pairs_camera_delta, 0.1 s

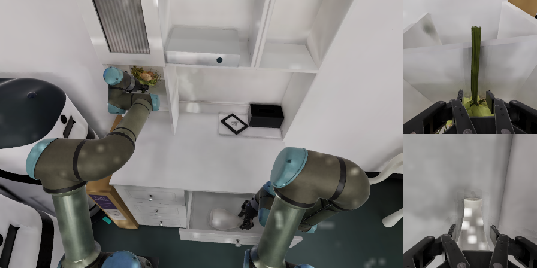R 211 466 1113, -35 73 59, -7 61 -79, 64. L -332 -255 1173, 11 -4 99, -98 -15 11, 44. Camera 1044, 2 -65 -76

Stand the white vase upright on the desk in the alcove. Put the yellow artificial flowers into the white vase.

R: position x=-7 y=+12 z=+9 rotation rx=-0.1 ry=+0.0 rz=+0.1 grip=-1 | L: position x=+3 y=-1 z=+21 rotation rx=+0.1 ry=+0.0 rz=+0.0 grip=+1
